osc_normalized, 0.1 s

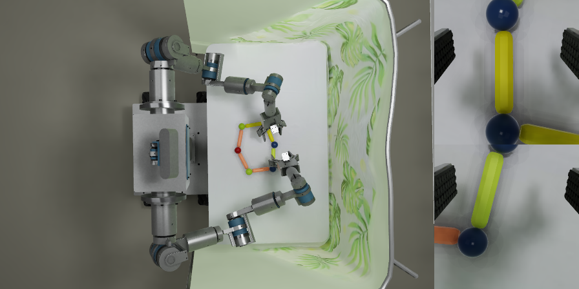R 509 -28 93, -2 28 -96, 98 18 3, 74. L 474 61 78, 17 -44 -88, -94 -35 -1, 73. Camera 163 26 1991, 2 0 -100, 100 -2 2

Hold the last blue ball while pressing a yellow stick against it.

[0.025, -0.101, 0.053, -0.045, -0.010, 0.007, -0.60, 0.000, 0.000, 0.000, 0.000, 0.000, 0.000, -0.62]
